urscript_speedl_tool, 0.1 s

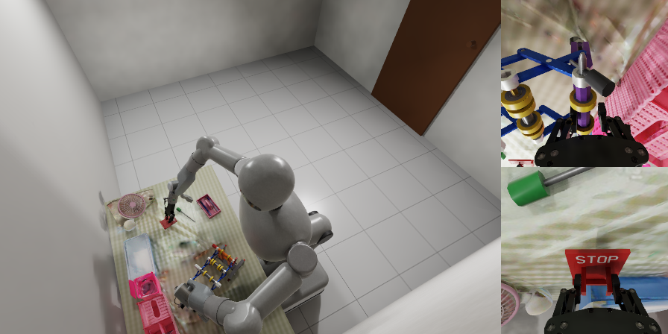R -510 1537 794, -31 87 -38, 62 -12 -77, 37. L -311 1471 312, -16 98 14, -61 1 -80, 26. Camera 1615, 0 79 61, 100 0 0

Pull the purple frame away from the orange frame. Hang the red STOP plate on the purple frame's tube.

speedl(in_tool([-0.050, 0.136, -0.045, -0.18, 0.06, 0.75]), a=5) # right
rq_move(255) # right
speedl(in_tool([0.001, 0.008, -0.093, 0.00, 0.00, 0.00]), a=5) # left
rq_move(157) # left
